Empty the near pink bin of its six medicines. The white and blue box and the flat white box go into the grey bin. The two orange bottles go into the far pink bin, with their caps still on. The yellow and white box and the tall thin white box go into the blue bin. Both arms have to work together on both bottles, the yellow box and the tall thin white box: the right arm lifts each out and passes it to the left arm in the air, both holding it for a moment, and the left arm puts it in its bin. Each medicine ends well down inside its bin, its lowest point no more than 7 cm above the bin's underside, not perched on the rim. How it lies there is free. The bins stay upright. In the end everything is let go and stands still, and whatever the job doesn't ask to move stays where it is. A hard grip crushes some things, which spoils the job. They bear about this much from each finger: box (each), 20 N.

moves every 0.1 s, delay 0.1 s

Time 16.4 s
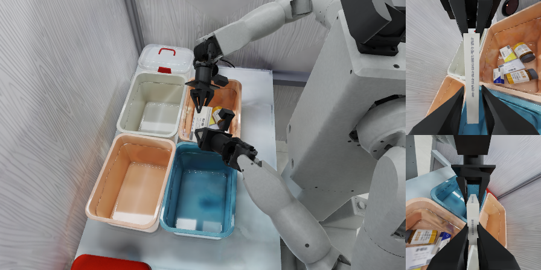C557 R501694395493544411423440477012e597665501 L500700381445546570578559522030e599720273

L499501500500499500492
L499501500500499500492
L499500500500500500492
L499501500500500500492
L500501500500500500492
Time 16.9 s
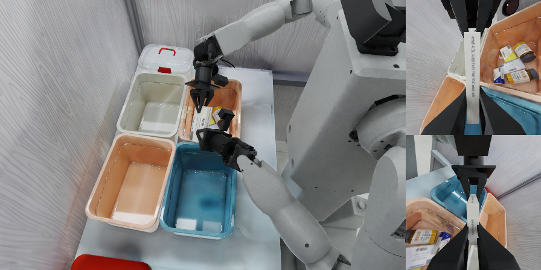C557 R501694395493544411423440477012e597665501 L500700382445546570578559522016e600720273

L500501500500500500494
hold
hold
hold
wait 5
R500500500500500500522
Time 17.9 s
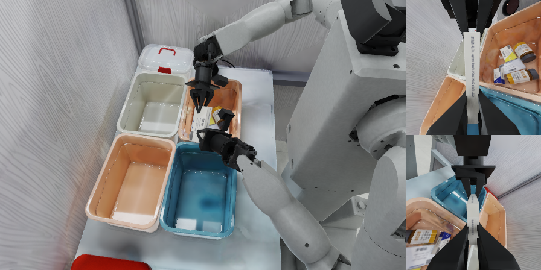C557 R501694395493544411423440477016e597665501 L500701382445546570577559522012e600720273

R500500500500500500522
R500500500500500500513
L500498500
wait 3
R501494511 L505494493
R502489521 L511490486
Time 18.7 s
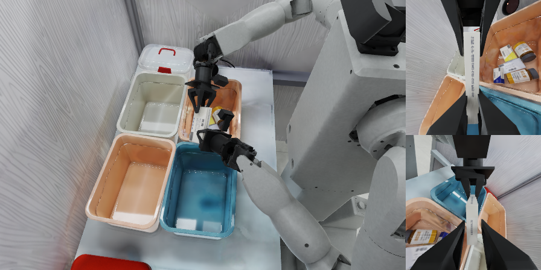C557 R501692396493543410424440477032e598661503 L500699380445545570577559523012e600719271

R504492534504502498506 L516489478497499500500
R506497540508502497506 L517494474493497499500
R506501532507501497500 L512496479494498500500
R507509527511502496508 L506501480491497500500e505497491
R509517525515503494508 L504508477487495499500e501498494
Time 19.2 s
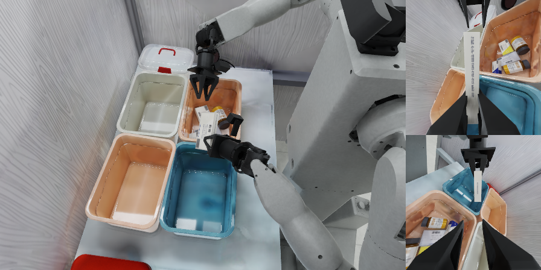C557 R503691410493552415421445473039e602651507 L506698370443553563577561518012e601717264

R511522525518503493510 L500511476485494499500
R510522522518503494507 L498512477485495498500
R510522520518503494509 L492518475485496497500e490499496
R509520519517503494507 L488521474485496496500e495502504
R508519518516504495509 L491529481488498493500
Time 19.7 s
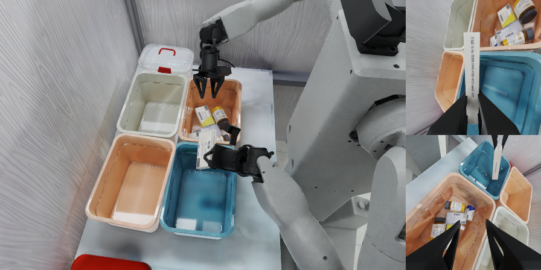C557 R508704421497577436414466463053e603646509 L502705356439569539578562510012e598716260

R508518517515503495507 L496534488490502491500
R507513513511502496500 L492525486491501495500e503503508
R504512512510503497505 L492526489491502496500e509506516
R506515514512503496500 L499532498493504493500
R507515512511502496500 L504535502494506491500
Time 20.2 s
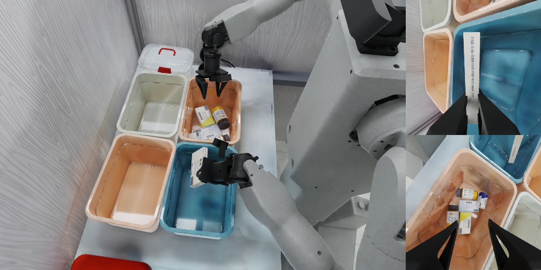C557 R512713430501590457409483462062e603647509 L502723352453583529587550495012e597717263

R506517512511502497500 L497533494493506493500e500502506
R507520515513503496500 L494532493492506494500e498503507
R507517512511503496500 L498527497494505495500
R506520511510502497500 L501527500496505495500
R506526515512503496500 L497527497496505496500
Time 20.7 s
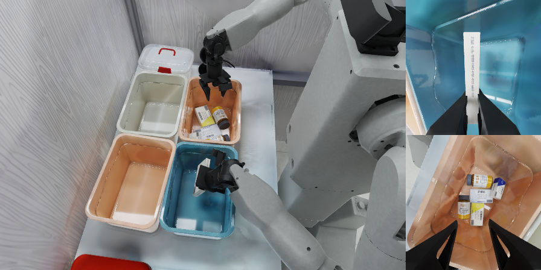C557 R516721436505597475407495462062e602650508 L502737350464590525590541483012e596717264

R506524512510503496500 L496523495496504497500
R504525509508502497500 L495518498
R503525509508502498500 L496515501
R504525509507502498500 L497514503
R504521506505502498500 L498512503
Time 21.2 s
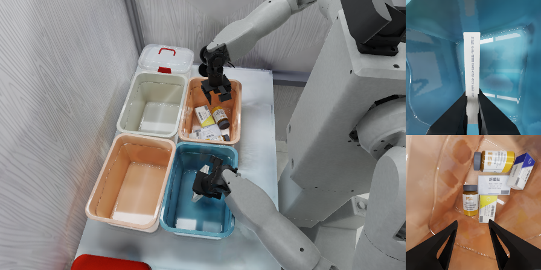C557 R518735442510599491406506466062e601656506 L499747349466591522590539479012e595717264

R503517504 L499509503
R502514502 L499507503
R503512500 L500506502
R502510501 L500505502
R501509501 L501504502
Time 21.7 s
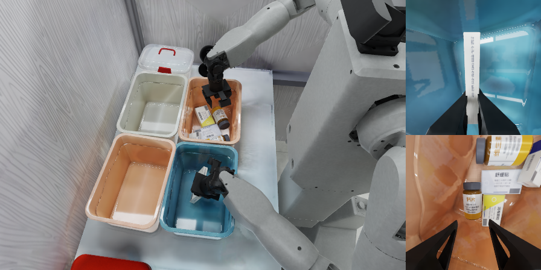C557 R519740443511599492406508467062e601659504 L498749349466591522590539479012e596718265

R501509501 L500504501
R502509500 L500504502
R502510500 L500505502
R502507501 L501503502
R501503501 L501501501
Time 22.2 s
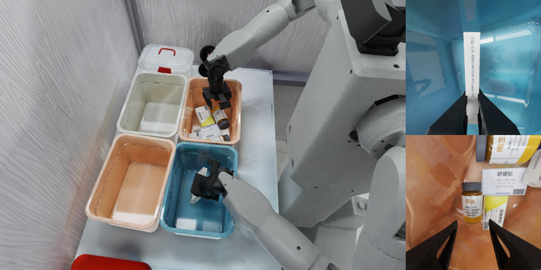C557 R520744443511599492406508468062e601660504 L498751349466591522590538479012e596718266

hold
hold
hold
R501501500501501504500 L501500501501500500522
R501501500502501508500 L500500501500500500522
R505502502503502509500 L505490499500500500513
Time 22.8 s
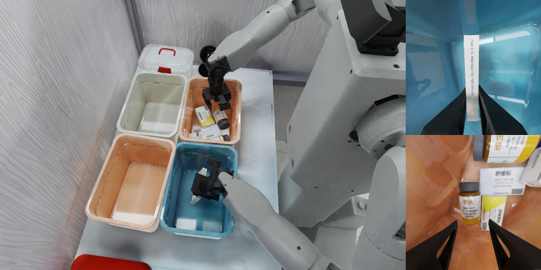C557 R519745442505600493405502468062e602660504 L498751350466591523590538479031e596718265

R505502507503502510500 L507478496
R505508508503502508500 L510467496501500501507
R506513507502501505500 L510466494501499501507
R504515505501501503500 L509468494
R503517503 L504467498507499501522
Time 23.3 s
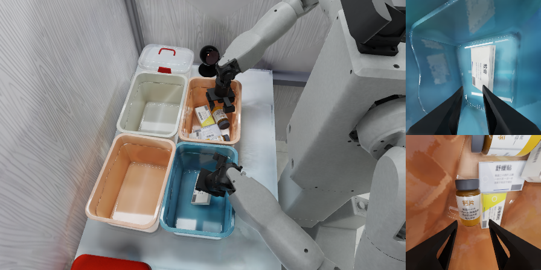C557 R520750444491600496405490470062e607657505 L503736349466590526590539480043e597717263

R501519502 L499464502514499502522
R499514498 L498474502511499502512
R501513497 L500478506512500501516
R500511499 L498477509515500500515
R500509500 L497482504511499500508e506501504
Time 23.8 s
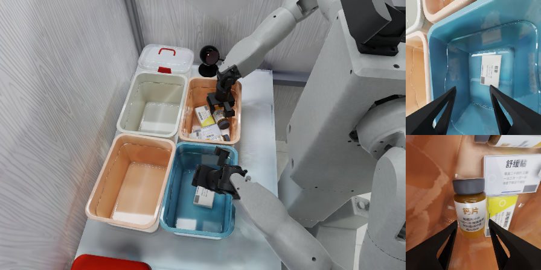C557 R520756444491600497405490471062e607660504 L502723350464582544589544490072e600717263

R501505499 L498485505509500501500e504501503
L498485505509500501500
L496485503508499501500
L497488504507500500500
L499494503504500500500
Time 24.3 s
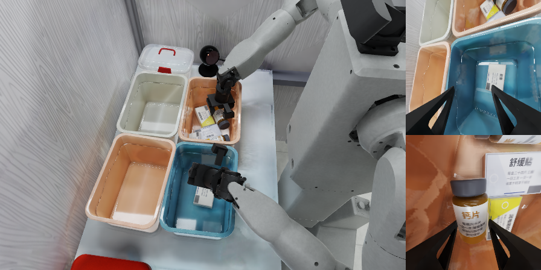C557 R520757444491600497405491471062e607661504 L500716352463574556589546497072e603718266

L499495502503500500500
L498494501504500500500
L498492502505500501500
L498492502505499501500
L499493503505500500500
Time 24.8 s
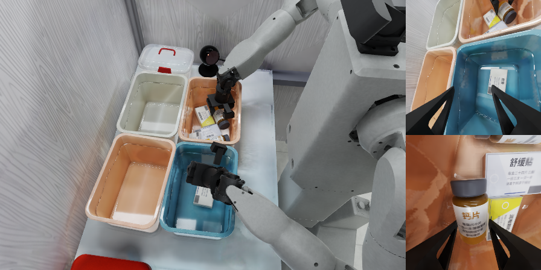C557 R520757444491600497405491471062e607661504 L499713353463571560589546501072e604718268

L499494502504500500500
R500500500500500500494 L499497500
R500500500500500500494
R500499500500500500488
R500500500500500500490
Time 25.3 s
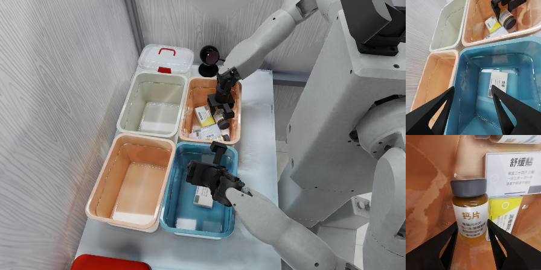C557 R520757444491600497405491471054e607661504 L499712354463568563589546502072e604719269

R499500500500500500492
R500500500500500500494
R500500500500500500494
R500500500500500500504
hold
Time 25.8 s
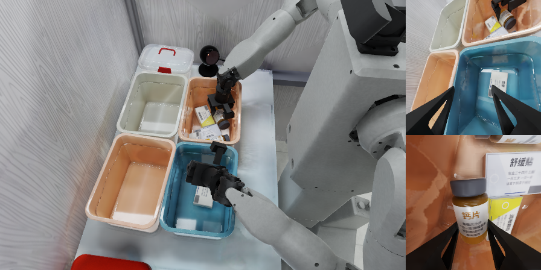C557 R520757444491600497405491471054e607659504 L499711354463568563589546502072e605719270

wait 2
R500489500 L501498503502502500500
R501478501 L501496506504504501500
R499467497498499500500 L501496507504504501500
R495461497496499501500 L501496507504504500500
R493463497495499501500 L501498506504503500500
R493466491490498501500 L500497507505504500500
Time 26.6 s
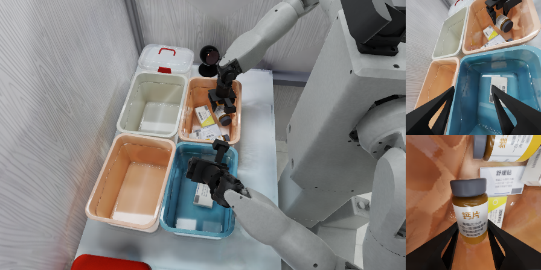C557 R520744441492599491405490470054e607654506 L500709357466563570588548500072e605719271

R490468485486496500500 L500495509506505501500
R492475490490497501500 L500497506504504500500
R490478488488497501500 L500496507505504500500
R491477482484496500500 L500494509506506501500
R489476480482496501500 L500493511507507501500
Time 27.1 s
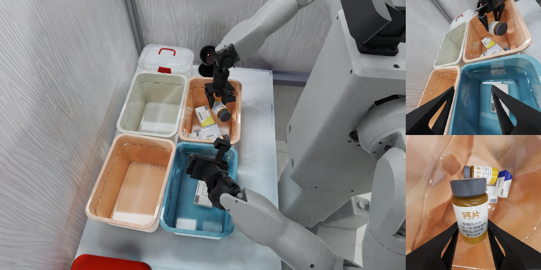C557 R517732432494594465407482467054e607649508 L501706361473554579587549496072e604720273

R488477482482496502500 L500493510507507501500
R489479481482496501500 L500493510507506501500
R489480481482496501500 L500494510507506501500
R488481478482497502500 L500494511508507501500
R489481476481497502500 L499494510507507501500
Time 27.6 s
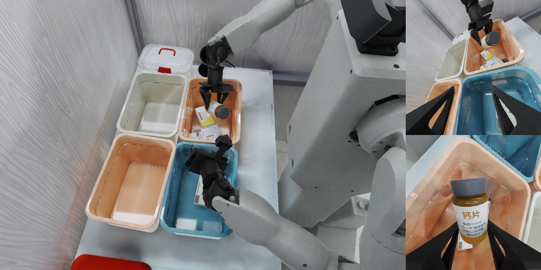C557 R512721421496575434410468469054e605652507 L502702367483541590585552493072e602720276

R490481475481496502500 L500493510507506501500
R488482476481496502500 L500492511507506501500
R488482475481496501500 L501493511507507501500
R488481474481496501500 L500494511507507501500
R488481474481496502500 L500494511507507501500
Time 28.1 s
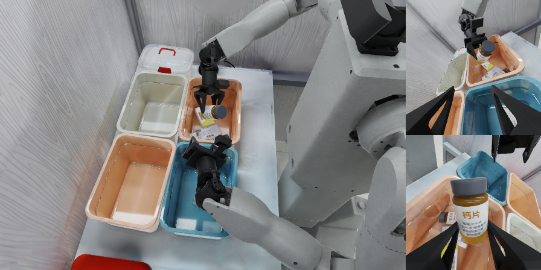C557 R507713408501549413413457475054e602663503 L502697372493528596583555490072e599721279

R488481474480496502500 L501494511507507500500
R488481474480497502500e491534481 L501493511507507500500
R488482475482497502500e491533480 L501494510506506501500
R493488483488498501500 L500497506503504501500
R496492486490498500500 L500498505502503500500
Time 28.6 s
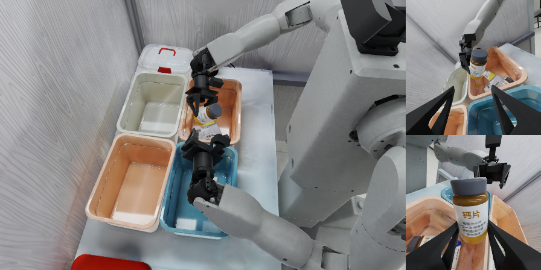C557 R503706398506523403416449483054e597675496 L503694376502517598582557488072e596722283

R495490488490498501500 L500498505503503500500
R493489488490498501500 L500498505503503501500
R494489488491498501500 L500499504502503501500e494500499
R495491491493499501500 L500499503
R495493493494500500500e499514489 L500499503501502500500
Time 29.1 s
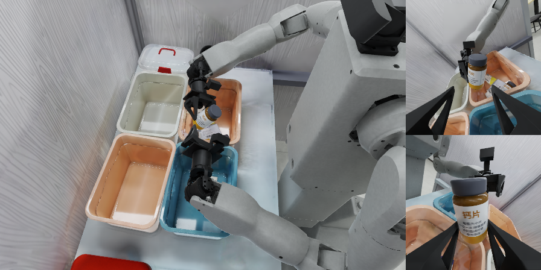C557 R501703393508511401417446487054e595681491 L504693379506513599581558488072e594722284

R496494494495499500500e499515488
R496493492494499500500 L499500502501502500500
R498495492494499500500 L500500503
R498495495496500500500 L500500502501502500500
R499497498
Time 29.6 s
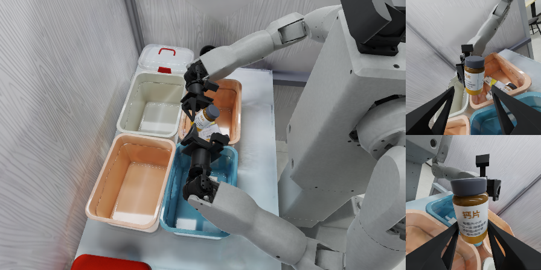C557 R500701390510503401417445490053e594686487 L504692379508510599580558487072e593722284

R499497500e502505496
R499497501e502505496
R500498499
hold
R499498501
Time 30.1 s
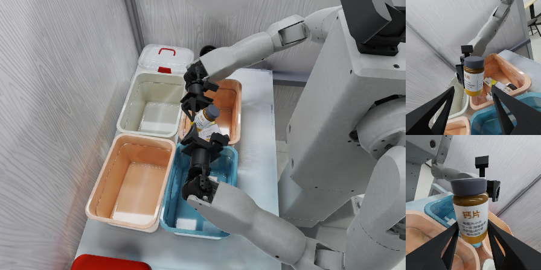C557 R500700390510503401418444490053e594687486 L503692379509510599580558487072e593722285

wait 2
L501502512
L503504522500500501500
L502502519
L500500514
L499501513
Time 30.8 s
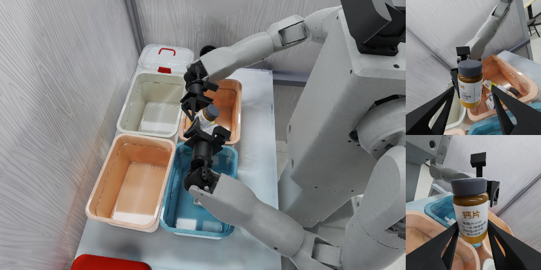C557 R500700390510503401417445490053e594687486 L505694387509511599580559486072e593723289

L499501513
L501499512
L499499508
L499500506
L499501506
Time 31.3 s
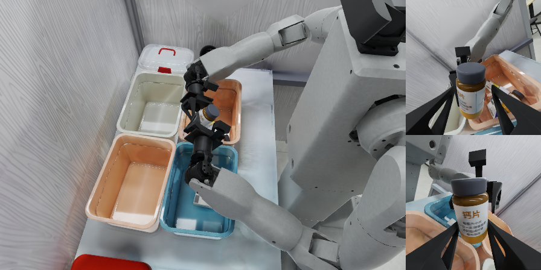C557 R500700391510503401417445490053e594687486 L505694391509511599579559486072e592723291

L500501507
L500500508
L499500507
L499500503500499500494
L498500500500499500494
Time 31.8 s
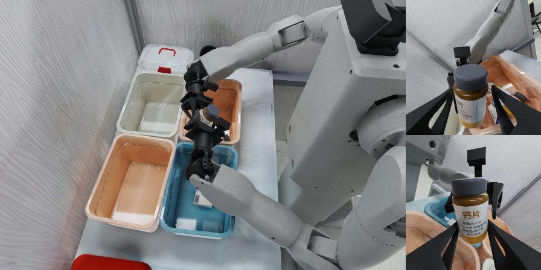C557 R500700391510503401417445490053e594687486 L506694395509511599579560486070e592723293

L499500500500499500488
L499500500500500500488
L499500499500500500488
L499500500500499500491
L500500500500499500494
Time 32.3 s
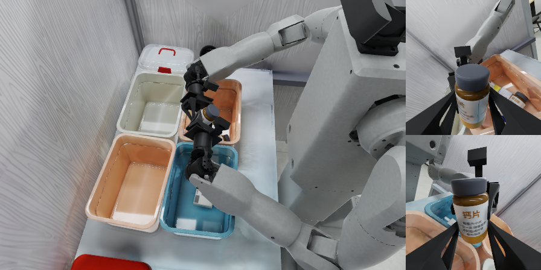C557 R500700391510503401417445490053e594687486 L505694395509511599579560486053e592723293

L500500500500500500494
L499500500500500500494
L500500500500500500504
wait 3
R500500500499500500517
R500500500499500500517
R500501500500500500512
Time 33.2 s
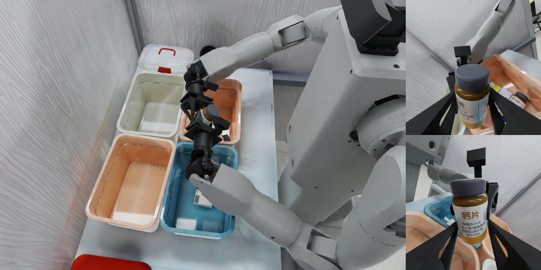C557 R500700390509502400417445491068e594687486 L505694395509511599579560487053e592723293

R501502500
hold
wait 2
R499500512 L499499490
R498500525 L499498481
R497502536504501500500 L493498474498500500500
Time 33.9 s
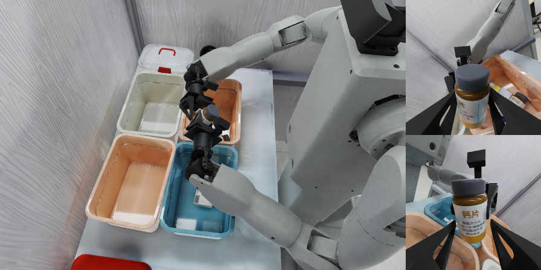C557 R500699393510501401417444491069e595686487 L505694392509510599579559487053e591723292

R498505541509502500500e510485514 L487498470495500501500
R500503532508501500500e510491509 L489498478496500501500
R503507520510502498500 L480498483493500502500
R508512513514502497500 L472502486489500502500
R507507512512502498500 L471501489490500503500
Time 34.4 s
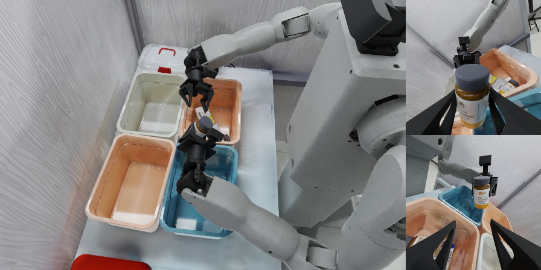C557 R500703407507518402416447484069e598680492 L497695381510522597579558479053e584721285

R505505513513502499500 L469503489490499503500
R505507512515503499500 L467508489488499503500
R506505508512502499500e507488508 L473508491489499502500
R506505509512502499500e506488508 L472506492490499503500
R506507509515502498500 L470510493488499503500
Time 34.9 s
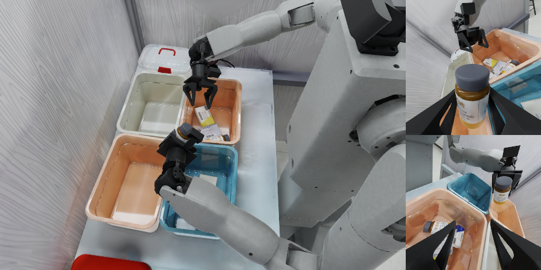C557 R501705412503539408415453478069e602672498 L483698377506539592577557471053e569718281

R507506507512501498500 L475510494490499502500
R505504509512502499500 L473509493490498503500e473489490
R505507510515503499500 L471514493488498503500e471487489
R505504508512501499500 L475513492490499502500
R505505509512502499500 L475511492490499503500
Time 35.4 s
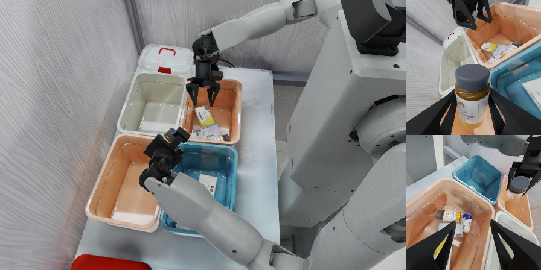C557 R504709416501561421412462470069e603666501 L470707374502558582576553461053e556713278

R504508511516503499500 L473516492487498503500
R505505508512501499500 L479512494490499502500
R503504509511501500500 L480513493491499502500
R503508512515503499500 L478520492488499503500
R504506509512502499500 L482517492490499502500e483490492
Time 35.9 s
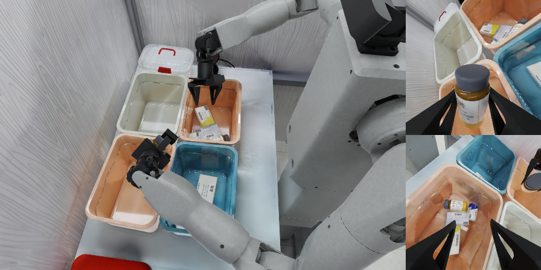C557 R506714421499577436410471467069e603662503 L460716371498572570575548453053e549710278

R503505508511501499500 L484516493490499502500e484489492
R503510512516502499500 L480522490487499503500
R503507508511502499500 L482516491491498502500
R501506507510502500500 L486517493492499501500
R502513512514503499500 L487525494488500501500
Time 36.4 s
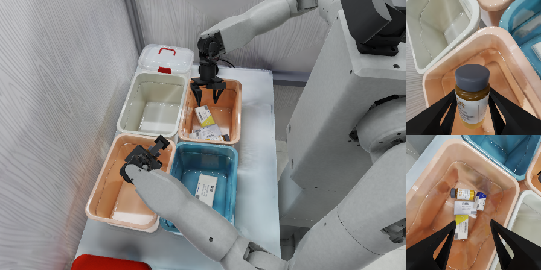C557 R507719427498590456409481465069e602661504 L453727368495584554574540446053e542706277

R502510508512502499500 L488522494489500501500
R501512506511501499500 L489520496492499501500
R500518508513502500500 L489526496490499501500e489493502
R500516505510502499500 L489524495491499500500e489493502
R500520505511502499500 L492521497494500500500
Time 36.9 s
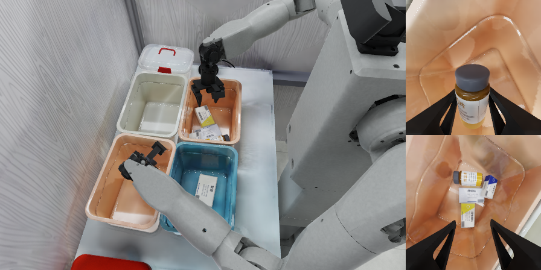C557 R508727431499597477407491464069e599664502 L450742366495592539574530440053e538704279

R498528509514502500500 L491521498496500501500
R499525506511502499500 L494519500496500501500
R499526503508502499500 L499516504
R497527504507502500500 L499512505
R498527505506502499500 L498511505
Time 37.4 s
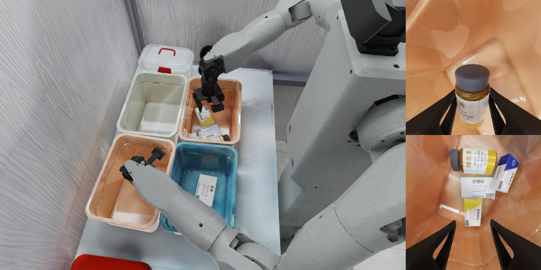C557 R508740435499600495406497466069e597670499 L448750366494593535574528439053e537704281

R499523503505501499500 L499510502
R498517501503501500500 L499508502
R499513500 L500506502
R500511500 L500505502
R500511500 L500504502
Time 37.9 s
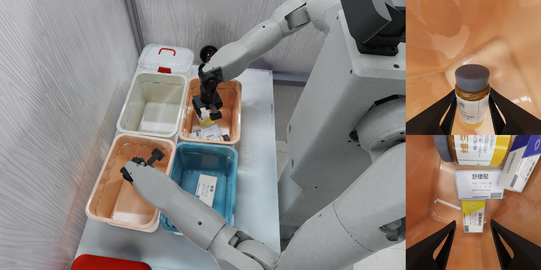C557 R507748436499600499406499467069e596675496 L446753366493593535575528440053e537704282

R501510499 L500504501
R501510499 L500504502
R501509500 L500503502
R501509500 L500503502
R502507500 L500502501
